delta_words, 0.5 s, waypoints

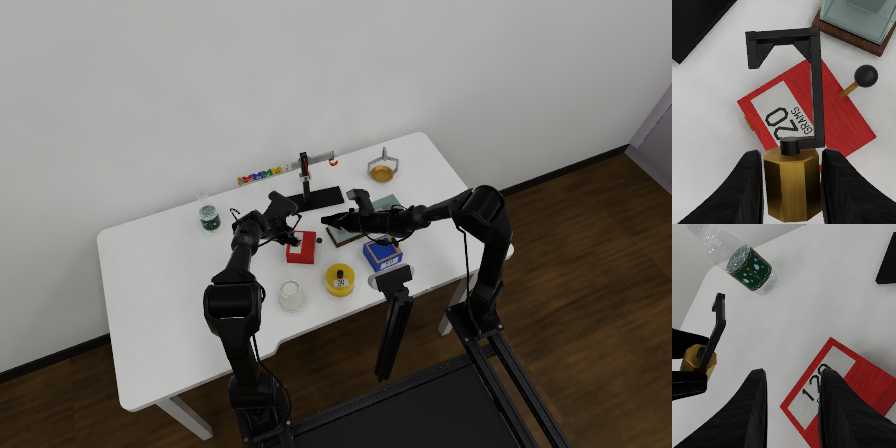R -23 1017 733, -86 41 32, 51 67 53, 21. L -136 1016 702, 29 81 50, 82 7 -57, 24. Camera 1181, 0 81 58, 100 0 0

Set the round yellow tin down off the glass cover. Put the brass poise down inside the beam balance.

R left 18 up 12 near 13 tipnear 17 ccw 6 tipleft 22 close 1 L right 0 close 11
